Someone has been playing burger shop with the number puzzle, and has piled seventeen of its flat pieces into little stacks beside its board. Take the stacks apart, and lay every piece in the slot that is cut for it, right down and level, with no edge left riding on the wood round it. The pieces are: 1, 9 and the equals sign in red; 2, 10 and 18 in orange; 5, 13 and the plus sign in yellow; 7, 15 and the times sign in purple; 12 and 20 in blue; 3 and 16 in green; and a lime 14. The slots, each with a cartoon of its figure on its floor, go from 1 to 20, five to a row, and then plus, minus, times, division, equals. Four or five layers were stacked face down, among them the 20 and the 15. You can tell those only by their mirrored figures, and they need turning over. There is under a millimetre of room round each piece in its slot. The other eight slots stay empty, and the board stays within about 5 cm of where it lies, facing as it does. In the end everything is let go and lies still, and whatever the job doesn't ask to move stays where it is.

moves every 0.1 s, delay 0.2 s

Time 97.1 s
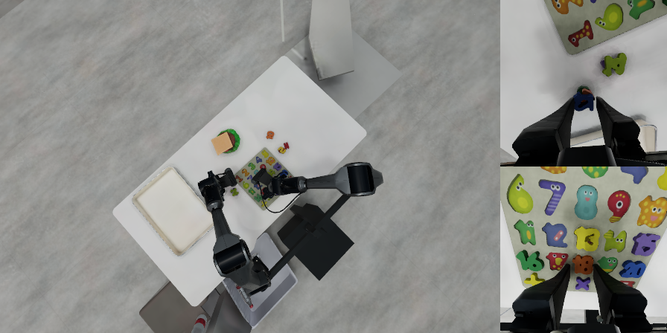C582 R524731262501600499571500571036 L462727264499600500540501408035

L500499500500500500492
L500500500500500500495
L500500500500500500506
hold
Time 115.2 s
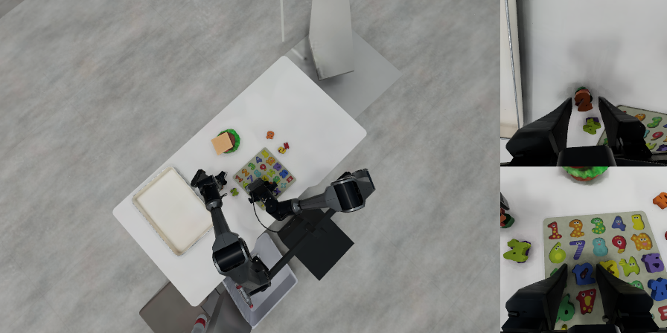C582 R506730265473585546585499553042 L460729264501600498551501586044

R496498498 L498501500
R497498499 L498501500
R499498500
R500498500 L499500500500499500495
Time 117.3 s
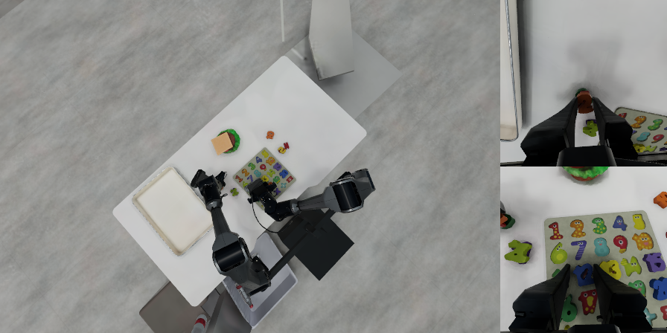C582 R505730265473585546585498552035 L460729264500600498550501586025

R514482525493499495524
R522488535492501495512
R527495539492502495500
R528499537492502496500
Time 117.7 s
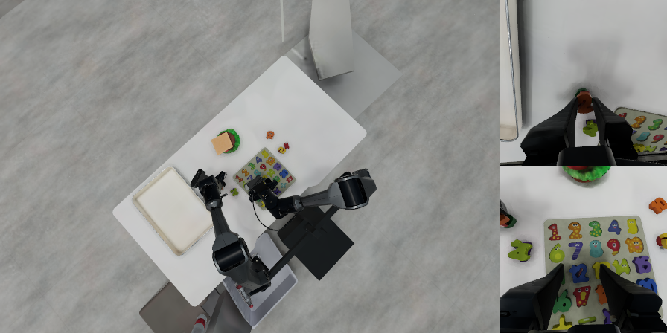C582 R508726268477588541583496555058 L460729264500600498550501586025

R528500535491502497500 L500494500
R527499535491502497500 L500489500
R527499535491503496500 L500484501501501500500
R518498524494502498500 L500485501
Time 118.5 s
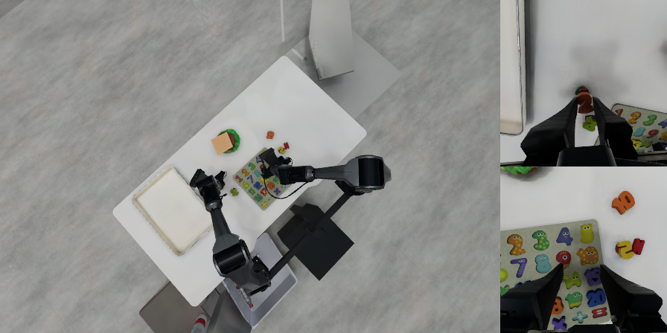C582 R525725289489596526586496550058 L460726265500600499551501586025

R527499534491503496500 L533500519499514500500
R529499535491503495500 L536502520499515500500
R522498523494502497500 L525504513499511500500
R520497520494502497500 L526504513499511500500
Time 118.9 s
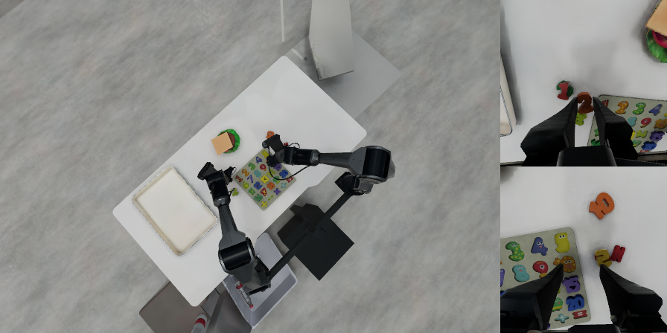C582 R532726301494599515588498548058 L470724271500600500562500578025

R519496521494503498500 L528504515498512500500
R519496523493503497500 L531503518498514500500
R513496517495503498500 L523503512499510500500
R510497512496502499500 L520504509499509500500
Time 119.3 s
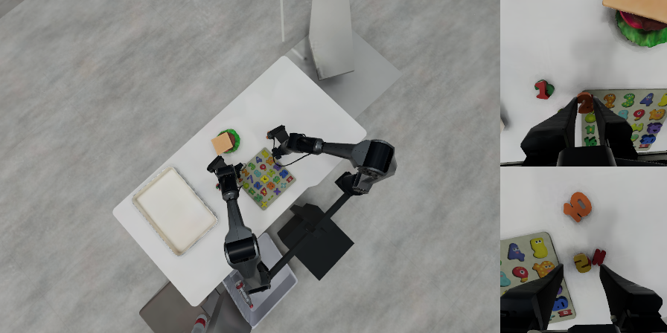C582 R539726308499600507589498546058 L478725276500600500571500570025

R509499510497502500500 L518505508499507500500
R509499509497501500500 L518505508499507500500
R508499509497502500500 L517504507498507500500
R506499507 L513504505498506500500
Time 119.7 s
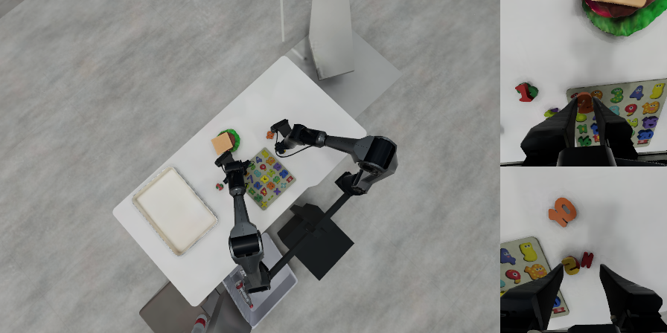C582 R543725312500600503590499544058 L485725279500600500577500563025

R504499505 L509506503499504500500
R503500503 L507508501499503500500
R502500502 L506510501499503500500
L506512500499503500500
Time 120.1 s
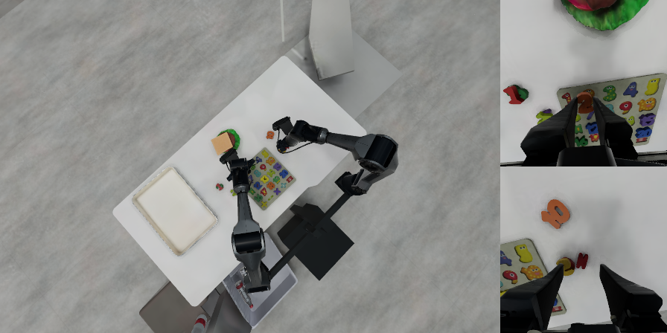C582 R544725314500600501590499544058 L489726281500600500580500560025

R501500502 L507512500499503500500
R501500502 L506510500
L504508499
L503506499
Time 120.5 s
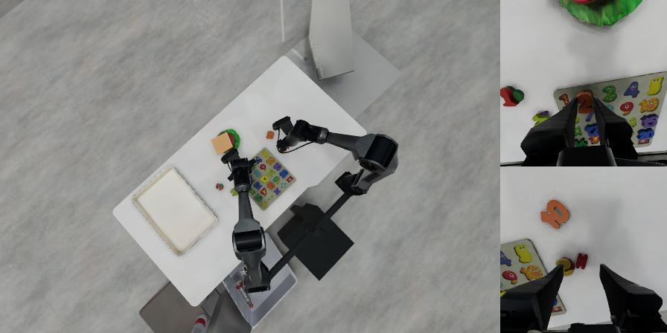C582 R545725314500600501590500544058 L490728281500600499581500558025

L503506499
L503506499
L503506499
L502505499
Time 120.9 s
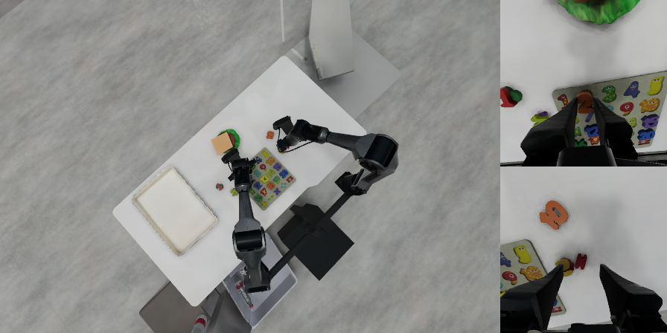C582 R545725314500600501590500543058 L490728281500600499581500558025

L501503499
hold
hold
hold
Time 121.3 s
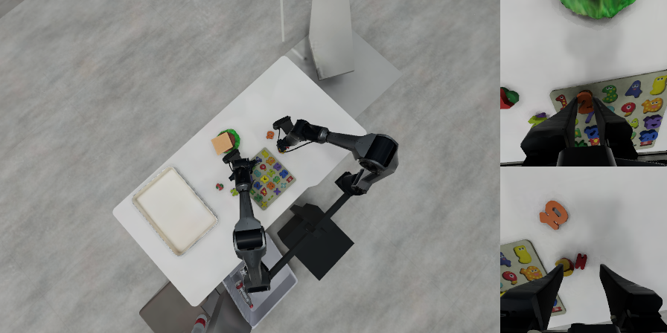C582 R545725314500600501590500543058 L491730281500600498582501557025

R500500500500480499495 L501503500501499501500
R500500500501461499495 L503506500502498502500
R500500499501446499492 L503506501502498501500
R501501499501441499492 L502503501
R501501499501440499495
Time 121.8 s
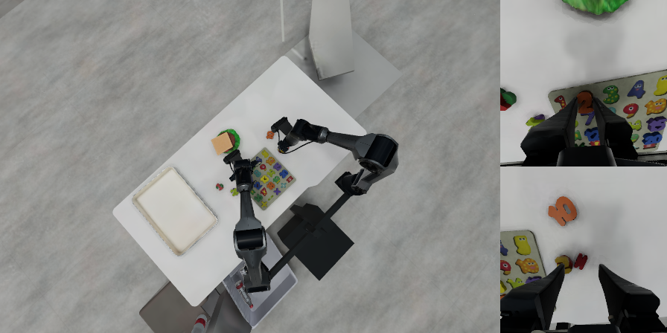C582 R545725314500600501577500564053 L491731280499600499582501557025

R501500500501440499500
R501500500501439499500 L500499502501498500514
R501500499502439499500
R500501499502440499500 L501499502500498500496
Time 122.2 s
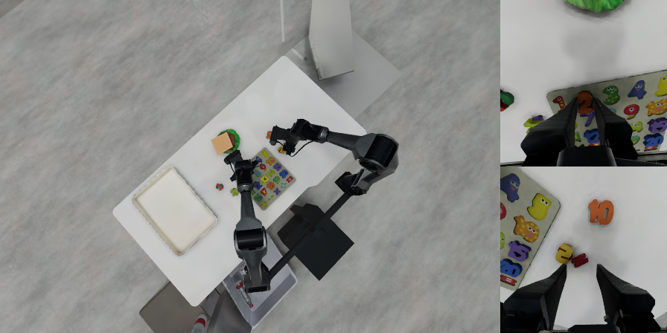C582 R545725314500600501519499598047 L492732280499600499582501557028

R500501499502440499500 L502499501500499500492
R500506498501456499500 L503499502500500500495
R499511497500473499500 L502499502
R499514496500486499500 L502499502
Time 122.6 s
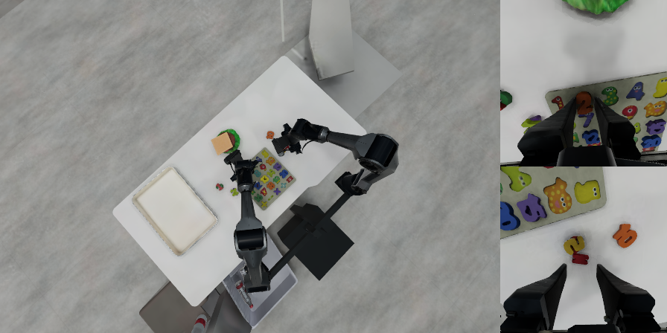C582 R545725314499600501455499589047 L492732281499600500581501558029

R499514496500492499500 L501499502
R500513497500495500500 L501499502500500500504
R501512497500497500500 L500499501
R501511497
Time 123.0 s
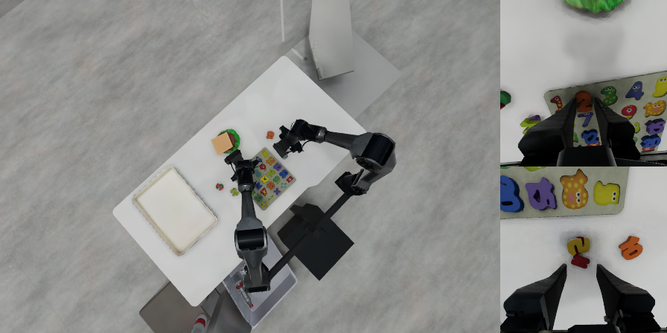C582 R545728314500600500440500580047 L492732281499600500581501558029

R502510497
R502510497
R502509498
R502508498
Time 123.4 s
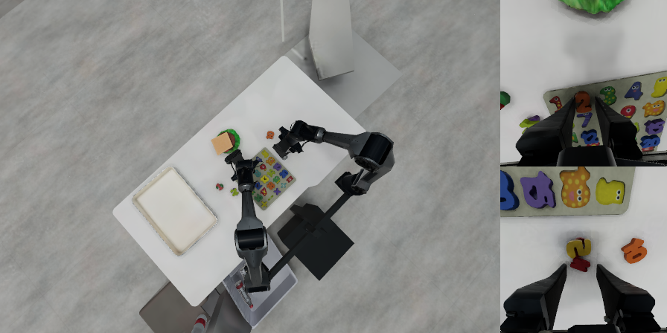C582 R545730314499600501439499579047 L493732281499600500581501558031

R502506497
R502505497
R502504497
R502504497
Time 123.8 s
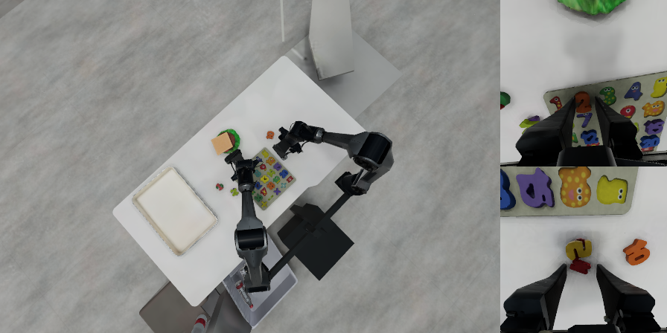C582 R545731313499600501439499579047 L493732281499600501581501558032

R502504497
R501503498500499499495
R500502499500499499495
R500501499500499500492
R500500499500499500492
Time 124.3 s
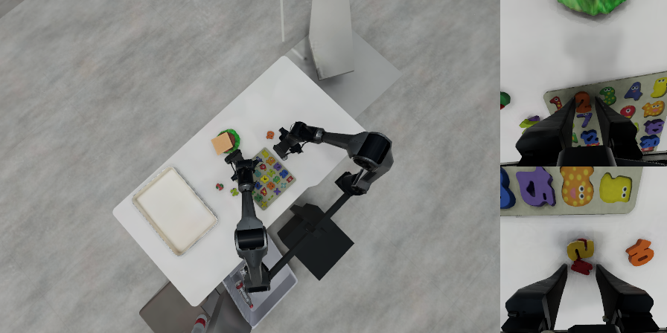C582 R545732313500600500439500579044 L493732281499600501581501558032

R500499499500500500492
R499499500500500500492
R500499500500500500492
R500499500500500500495
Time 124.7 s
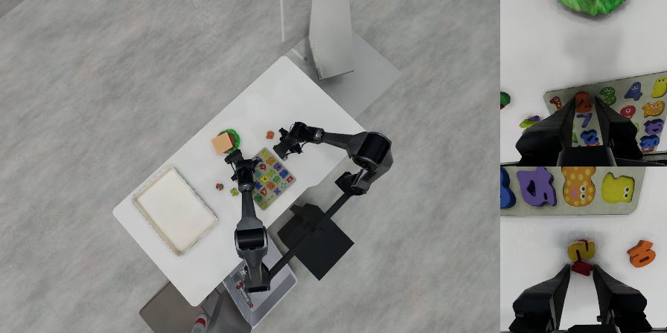C582 R545732313500600500438500579035 L493732281499600501581501558032

R500499500500500500495
R500499500500500500506
hold
hold
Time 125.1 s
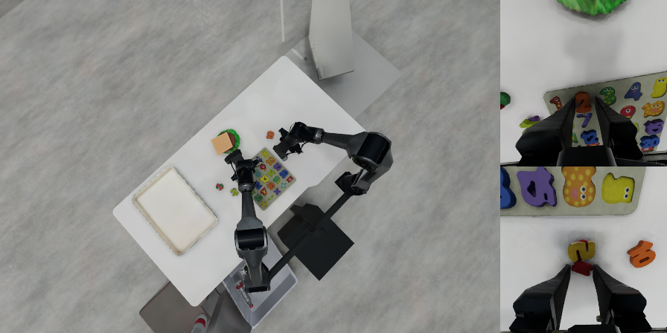C582 R545732313500600500438500579035 L492732282499600501581501558032

hold
R499490500500503500500 L500492500
R499482500500505500500 L500483500
R499477495500513501500 L493482488499498500529
R498476490500520501500 L486482477499496500528
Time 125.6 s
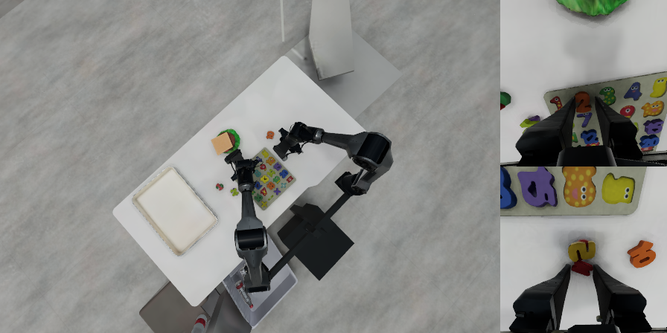C582 R545732313500600500439500579035 L492731282499600500581501558032

R499483481500522501500 L482487466499494499515
R501491474500521501500 L479493461499492499500
R503496473500518501500 L482497464500493499500
R504498471499520501500 L483497466501493500500
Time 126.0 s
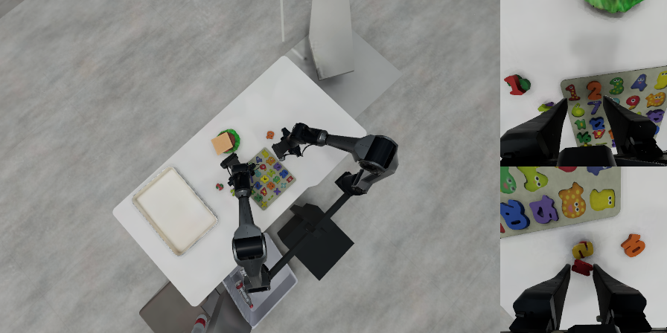C582 R544726309500600500455499589035 L488726274499600498579502562060

R503498470500523501500 L483497466501493500500
R502498469500525502500 L486497470501493499500
R501498469500526502500 L489498474501494499500
R501498470500526502500 L494498484501497499500
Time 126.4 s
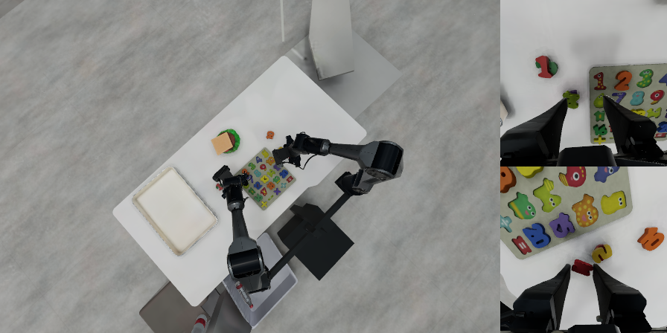C582 R546725298501600500476500597035 L481725262499600497573503568060

R502498470500526502500 L499498493
R502498467500526502500 L502498498
R502499467500525502500 L503499499
R501499477500518502500 L503499499
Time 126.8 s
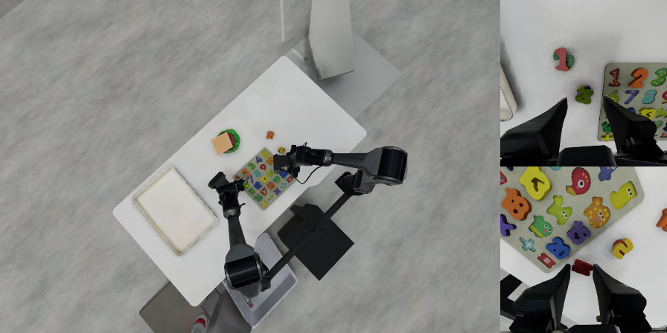C582 R546725287501600500504500600035 L478725257500600497570503571060

R501499481500515502500 L503499499
R502499482500513501500 L502499500
R502500482500513501500
R501500485500512501500
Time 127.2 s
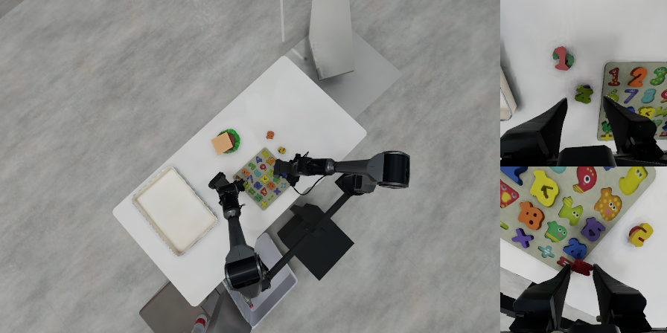C582 R547725278500600500524500597035 L478725257500600498570502571060

R501500491501508502500
R500502495501506502500
R499504497501505502500
R499506497500506501500
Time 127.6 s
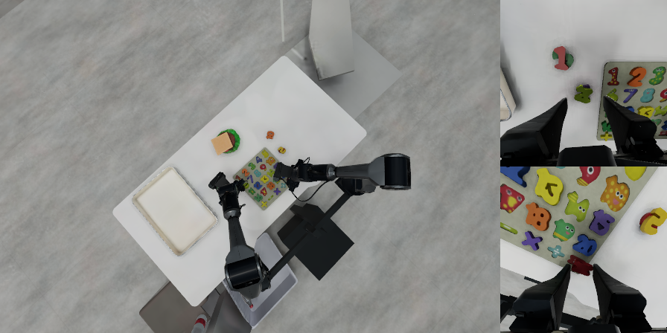C582 R547726273500600500535500594035 L479725257500600498570501571060

R499507497500506501500
R500509497500505500500
R501510497500504500500
R501507499
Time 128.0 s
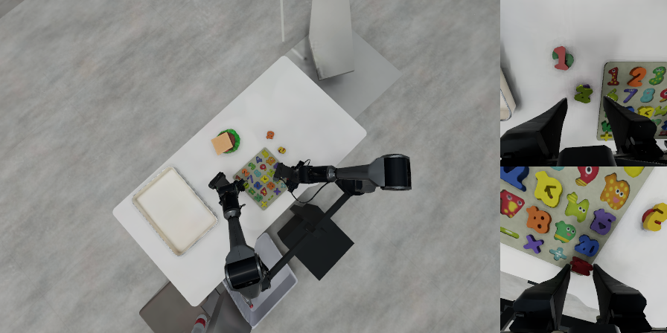C582 R547727272498600501540500592035 L479725257500600498570501571060

R501505500
R501504500
R501503500
R501503501
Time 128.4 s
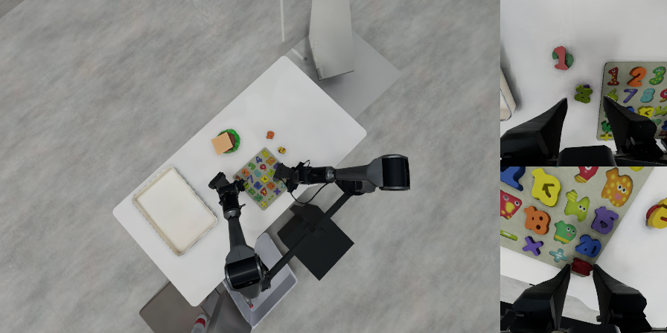C582 R547728272498600501542500591035 L479725257500600498570501571060

R501503501
R501503501
R501502501
hold
hold
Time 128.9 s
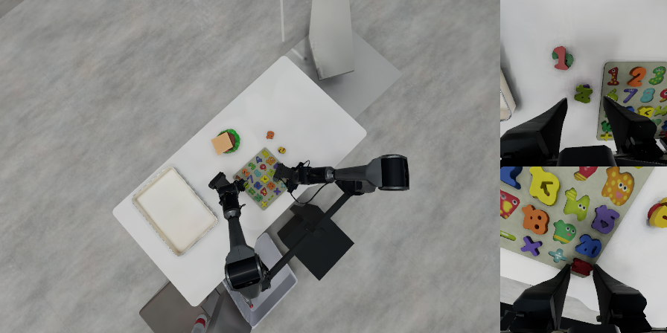C582 R547729272498600501542500591035 L479725257500600498570501571060

hold
R501502499500501499500 L500500500500514501495
R501505497501502499500 L500500500500528501495
R501505497 L502505498500529501492
R500504498 L502510496500522501492
R500502499 L502511496501512501493
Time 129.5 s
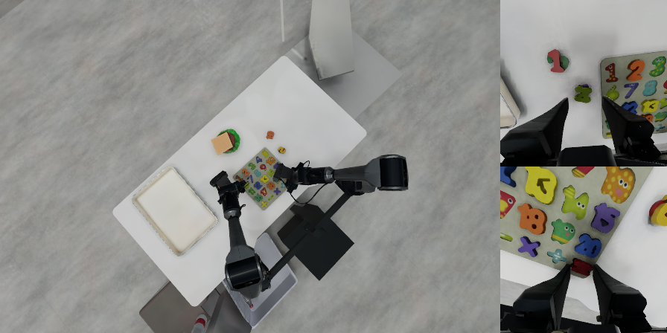C582 R547730271499600501544499590035 L479725257500600498581501558054

L501511498501506501500
L500510499
R500501499 L500508500
R500501499500500500514 L499508499
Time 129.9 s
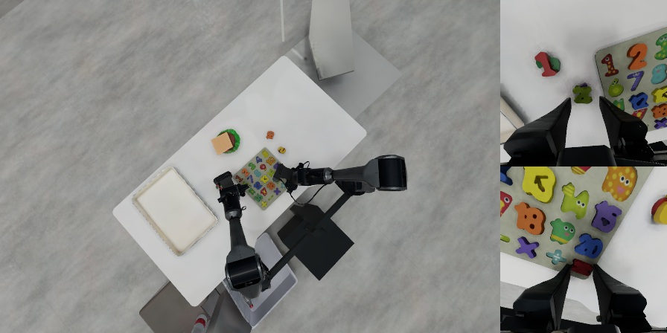C582 R547731271499600502544499590035 L480728256499600499589501546047

L499509499
R499500498500500500496 L499509499
R499500497500499500492 L499508498
R498500497500500500495 L500507498
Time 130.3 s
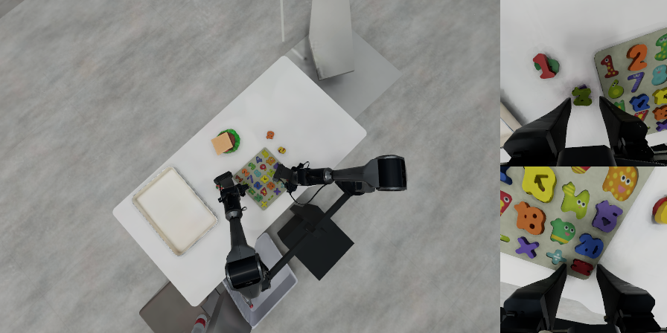C582 R547731271499600502544499590045 L480729256499600501589501545047

R497500497 L500506498
R498500499500500500504 L500506498
R498499500 L499506497
R498498501 L499505498498500500495
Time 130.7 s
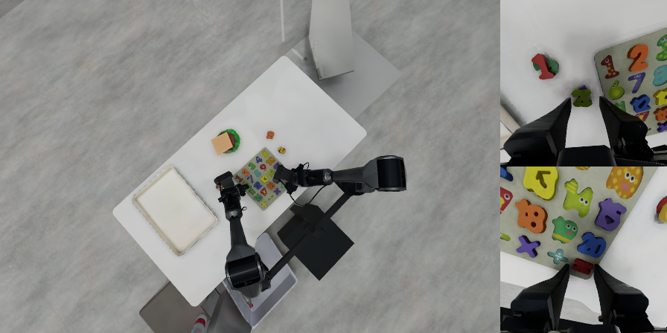C582 R548731270500600502544498590039 L480730256499600501589501545047

R498498501 L499503499499500500495
R498498501 L499501499499500500492
R498498501 L499500500500500500492
R497498501 L499499500500500500492
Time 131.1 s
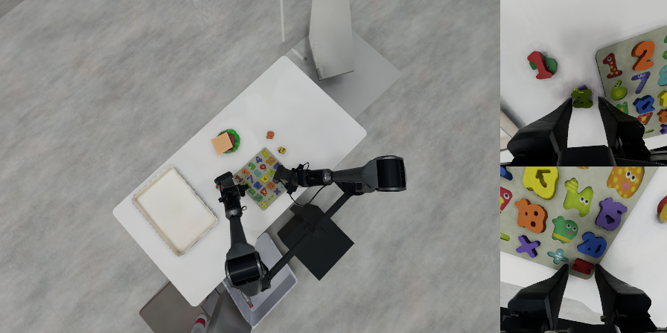C582 R548731270500600502544498590042 L480731256499600499589501545041

R498498500 L500499500500500500492
R498498500 L500499500500500500492
R498499501 L499499500500500500492
L500500500500500500495
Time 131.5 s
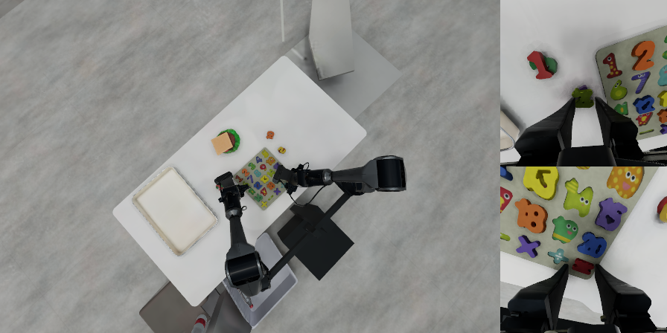C582 R548731270500600502544498590042 L480731256499600499589501545033

L500500500500500500495
L500500500500500500506
hold
hold
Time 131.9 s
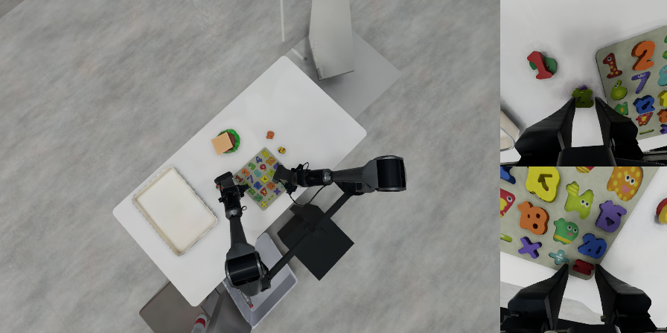C582 R547731270500600502544499590042 L480731256499600499589501545033

hold
R500490500 L500491500500497500500
R500481500 L500482500500495500500
R503473497496504499500 L496475503502489501500
R506469495493508499500 L493470505505483503500
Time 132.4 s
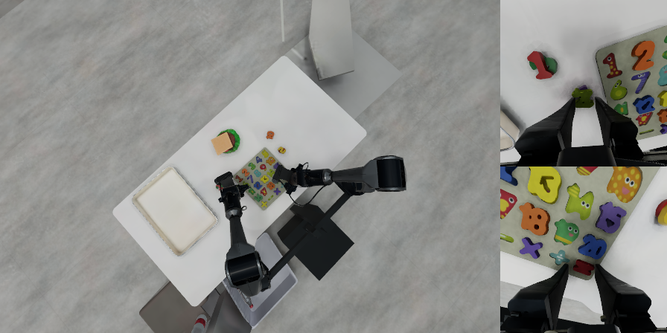C582 R547730270499600502544499590042 L480731256500600499589501545033

R509477491489514498500 L487476509511483507500
R511486489486517497500 L481483512515485510500
R510492487484519497505 L479488514519489511500
R508493486483520498505 L480489517521491511500
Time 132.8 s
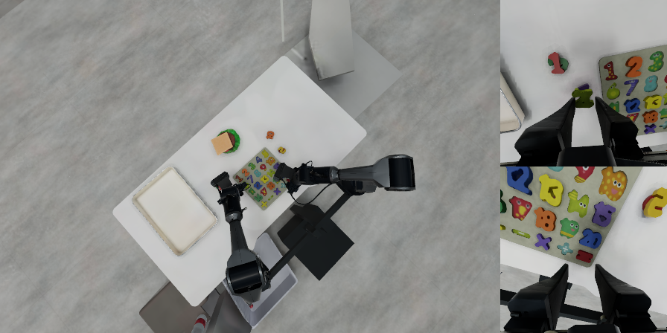C582 R548722269501600495551504586042 L478724257495600504581502558033

R507493485483520498500 L484486518523493510500
R507493485483520498500 L487483519524494509500
R505492485482520498500 L492480519526495506500
R503490485482520498500 L496478520526497504500
